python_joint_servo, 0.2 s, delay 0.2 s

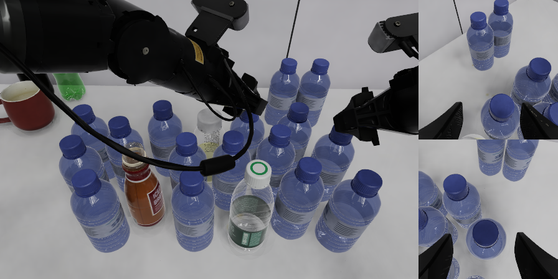R joints 16 75 -46 -2 25 0, 333 -219 193, 63 18 -75, 26 -97 -1, 54. L joints -45 107 -81 4 17 -2, 393 -54 193, 57 -53 -63, -69 -72 -2, 54. Camera 34 -16 440, 72 0 -70, 1 -100 1
right.servo_j([0.287, 1.311, -0.808, -0.035, 0.437, 0.003])
right.gripper.move(0.054)
left.servo_j([-0.782, 1.870, -1.416, 0.062, 0.301, -0.028])
left.gripper.move(0.054)

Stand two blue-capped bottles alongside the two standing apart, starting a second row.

right.servo_j([0.297, 1.328, -0.824, -0.053, 0.421, 0.023])
right.gripper.move(0.053)
left.servo_j([-0.798, 1.888, -1.437, 0.076, 0.287, -0.054])
left.gripper.move(0.053)
